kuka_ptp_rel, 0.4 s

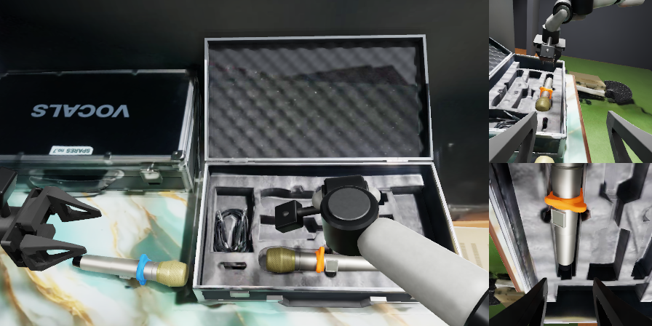R joints -65 48 -70 -100 -17 44 -78, 477 -218 150, 1 -19 -98, 100 4 0, 39. L joints -11 75 -14 -109 68 -3 -80, 416 185 266, -1 -100 -4, -98 0 18, 61. Camera 191 -84 785, 56 7 -83, 6 -100 -4

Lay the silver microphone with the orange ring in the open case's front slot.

R: PTP_REL {A1 -0.01, A2 0.09, A3 -0.08, A4 -0.18, A5 0.07, A6 0.13, A7 0.05}
R: GRIP(39.7)
L: GRIP(62.4)
